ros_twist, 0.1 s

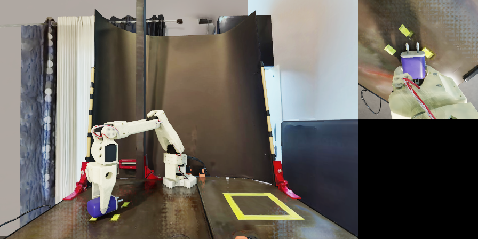R 191 -167 29, 0 -2 -100, 74 67 -1, 42. Camera 566 3 196, -100 0 3, 0 100 -1

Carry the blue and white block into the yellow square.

twist: {linear: {x: 0.003, y: 0.042, z: 0.114}, angular: {x: -0.14, y: -0.17, z: 0.10}}
gripper: {position: 0.000}
